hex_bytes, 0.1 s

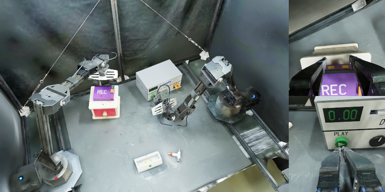R 63 1036 766, -45 36 82, 88 0 48, 0. L -212 950 800, -2 97 24, 100 2 2, 42. Camera 1075, 0 80 61, 100 0 0

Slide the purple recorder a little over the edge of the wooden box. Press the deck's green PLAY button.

80C7FF81C800800800FFF7B77FF7EC8008008004CC
